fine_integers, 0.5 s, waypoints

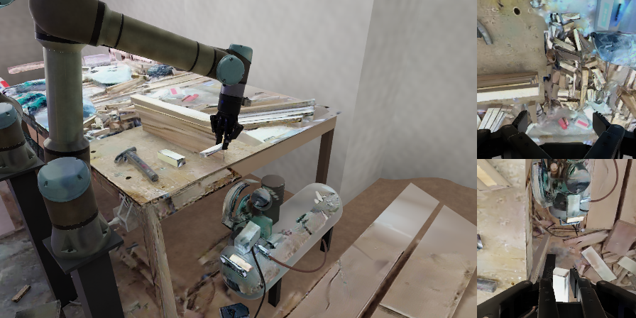R 480 -372 162, -25 3 -97, 4 -100 -4, 26. L 374 370 430, 49 1 -87, 1 100 2, 88. Camera -199 -1113 649, 63 61 -48, 70 -72 0
47994,-37174,16152,-30842,-662,3931,2576,37399,37049,42979,145,26302,192,8758

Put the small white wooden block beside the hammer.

40390,-25448,6102,-31076,-630,3889,28,37399,37050,42981,145,26302,192,8760
